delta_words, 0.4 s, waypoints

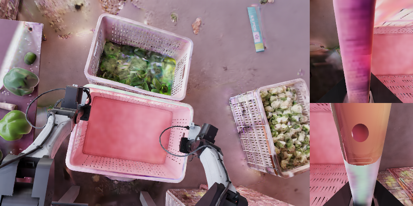R 334 895 -30, 0 100 5, 99 1 -16, 15. L -147 885 129, 4 97 26, 99 0 -16, 15. Camera 850, 20 96 18, 98 -20 0

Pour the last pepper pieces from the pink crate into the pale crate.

R left 7 down 21 near 31 tipnear 6 tipleft 2 close 15 L right 1 down 33 near 26 tipnear 5 close 15
